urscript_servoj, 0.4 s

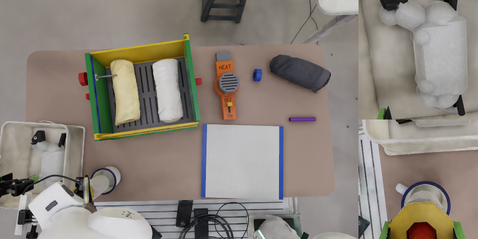R joints 21 28 57 -87 -21 121 -5, 277 272 240, 2 35 -94, 100 -9 -1, 57. L joints 33 -47 -10 -159 -19 115 37, 314 494 159, 13 -11 -99, -6 -99 10, 84. Camera 451 -5 845, 6 1 -100, -2 -100 -1
servoj([0.3593, 0.4855, 0.9871, -1.5143, -0.3747, 2.1193, -0.0871]) # right
rq_move(88) # right
servoj([0.5779, -0.8234, -0.1826, -2.7691, -0.3274, 2.0063, 0.6410]) # left
rq_move(8) # left

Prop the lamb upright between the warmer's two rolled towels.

servoj([0.3410, 0.4859, 0.9691, -1.6134, -0.3895, 2.2296, -0.0828]) # right
rq_move(206) # right
servoj([0.5336, -0.8465, -0.3194, -2.8761, -0.3366, 2.1729, 0.5555]) # left
rq_move(7) # left
